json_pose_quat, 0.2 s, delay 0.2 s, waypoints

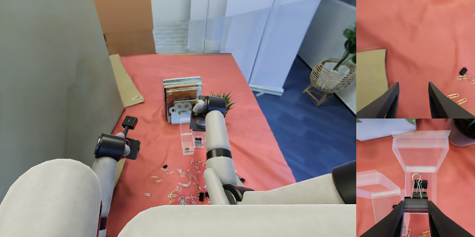R 570 -36 120, 44 4 -90, -5 -100 -7, 28. L 459 232 124, 53 -15 -84, -26 -96 0, 35. Base. Camera 65 61 693, 70 0 -71, 0 -100 0
{"right": {"position": [0.570, -0.036, 0.120], "rotation": [0.027, -0.973, 0.034, -0.226], "gripper": 0.028}, "left": {"position": [0.459, 0.232, 0.124], "rotation": [0.040, 0.950, -0.126, 0.282], "gripper": 0.035}, "base": [0.000, 0.000, 0.000]}

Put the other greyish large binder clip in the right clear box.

{"right": {"position": [0.572, -0.038, 0.108], "rotation": [0.025, -0.973, 0.033, -0.227], "gripper": 0.018}, "left": {"position": [0.459, 0.233, 0.124], "rotation": [0.039, 0.949, -0.128, 0.284], "gripper": 0.034}}
